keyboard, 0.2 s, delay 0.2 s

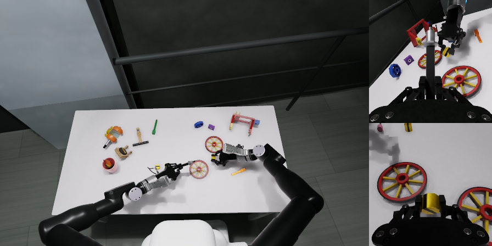R 159 1226 420, -83 55 11, 13 0 99, 24. L -26 1146 348, 80 25 55, 42 42 -81, 12. Camera 1277, 0 89 46, 100 0 0

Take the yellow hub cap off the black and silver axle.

R> f5 j1 x15 L> x12
